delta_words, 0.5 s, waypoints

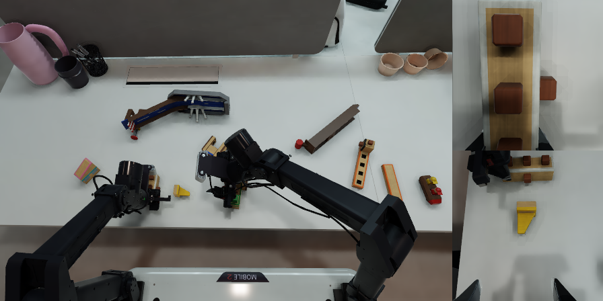R -73 736 281, -69 73 3, 5 0 100, 55. L -276 843 264, 2 96 27, 100 -1 -4, 31. Camera 865, -4 89 46, 100 4 0

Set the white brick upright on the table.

R left 14 down 11 away 5 tipaway 0 close 1 L down 1 near 1 tipaway 0 open 18
